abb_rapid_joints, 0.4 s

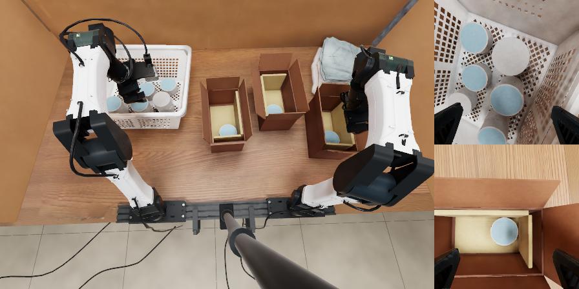R joints -19 92 86 -80 25 74, 255 -411 207, -7 -43 -90, -100 8 4, 90. L joints 11 112 109 -78 12 85, 404 290 189, 20 -18 -96, -95 -27 -14, 90. Camera -27 33 790, 34 -1 -94, -3 -100 0
T_ROB_R: MoveAbsJ [-19.3,91.7,86.5,-80.1,24.7,73.8], vmax, fine, tool0;
T_ROB_R: g_MoveTo 90.4;
T_ROB_L: MoveAbsJ [11.4,111.9,109.3,-78.2,12.1,85.2], vmax, fine, tool0;
T_ROB_L: g_MoveTo 89.9;

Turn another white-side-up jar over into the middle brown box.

T_ROB_R: g_MoveTo 91.2;
T_ROB_L: MoveAbsJ [11.8,115.4,108.3,-74.8,9.4,89.6], vmax, fine, tool0;
T_ROB_L: g_MoveTo 90.5;
